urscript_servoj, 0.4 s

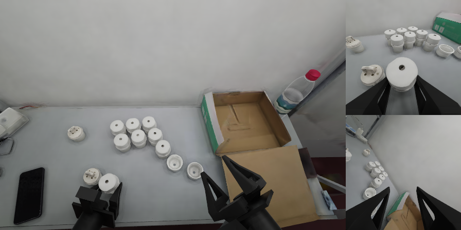R joints 37 -60 14 127 13 7 -24, 382 -203 216, 86 52 2, 33 -58 74, 62. L joints -15 35 -44 -115 27 10 -36, 389 56 41, 88 -23 -42, -25 -97 0, 48. Camera 291 -103 565, 54 -4 -84, -3 -100 3
servoj([0.6477, -1.0543, 0.2383, 2.2227, 0.2305, 0.1234, -0.4113]) # right
rq_move(81) # right
servoj([-0.2596, 0.6065, -0.7670, -2.0121, 0.4754, 0.1793, -0.6293]) # left
rq_move(119) # left

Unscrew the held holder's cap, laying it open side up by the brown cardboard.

servoj([0.6410, -1.1186, 0.2169, 2.1942, 0.4004, 0.1800, -0.4529]) # right
rq_move(76) # right
servoj([-0.3017, 0.6645, -0.6861, -2.1753, 0.5942, 0.2867, -0.5608]) # left
rq_move(242) # left
